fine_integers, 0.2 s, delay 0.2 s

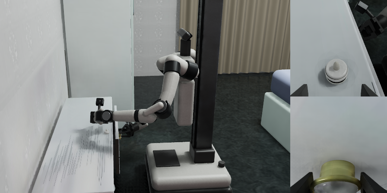R 413 -216 -188, 89 39 -23, 4 -57 -82, 43. L 516 46 50, -12 -88 -45, -99 14 0, 48. Base. Camera 406 1813 826, -8 -94 -34, -100 8 0
41276,-21610,-18805,-18920,5831,-11946,4310,51561,4624,5025,14163,-16324,8706,4772,0,0,0

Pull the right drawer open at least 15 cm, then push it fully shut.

44907,-21524,-18807,-18931,5855,-11960,3717,51561,4627,5017,14181,-16317,8696,4882,0,0,0
